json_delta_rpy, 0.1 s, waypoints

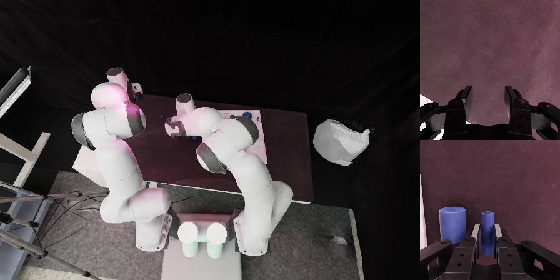R 491 115 57, 0 2 -100, -7 100 2, 13. L 590 436 116, 2 -1 -100, -88 -48 -1, 36. Camera -163 -20 1209, 47 0 -88, 3 -100 2

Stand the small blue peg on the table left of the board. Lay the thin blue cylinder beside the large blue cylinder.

{"right": {"position": {"x": 6.9, "y": 6.3, "z": -10.8}, "rotation": {"roll": -1.5, "pitch": 0.2, "yaw": -0.3}, "grip": 0.00}, "left": {"position": {"x": -17.0, "y": 11.2, "z": 5.0}, "rotation": {"roll": 0.5, "pitch": 0.9, "yaw": -9.5}, "grip": 0.43}}
